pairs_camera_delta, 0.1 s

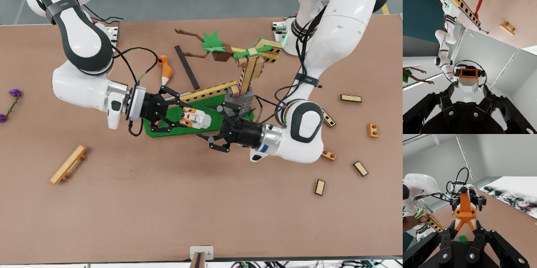R -45 -53 716, 93 23 28, -25 97 5, 56. L -1 -39 691, -96 -26 -5, -26 96 6, 79. Camera 1046, -2 -34 -94

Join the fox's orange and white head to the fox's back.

R: position x=+0 y=+0 z=+0 grip=-40 | L: position x=-13 y=-4 z=-3 rotation rx=-0.8 ry=+0.3 rz=-0.3 grip=-1
